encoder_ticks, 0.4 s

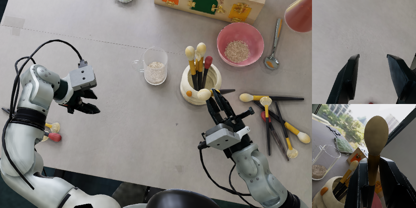R joints -34 -47 28 -43 13 29 -2, 309 -14 241, 73 67 8, 48 -60 64, 13. L joints -52 85 -45 22 -40 28 -85, 256 258 107, 6 -60 -79, -81 -49 31, 39. Camera 91 54 908, 24 6 -97, 25 -97 0
1662,1512,2372,1564,2195,2374,2029,13,1457,3018,1532,2294,1594,2365,1086,39

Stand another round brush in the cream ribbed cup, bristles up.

1560,1624,2235,1695,2401,2501,2052,0,1439,3027,1484,2412,1790,2139,1060,39
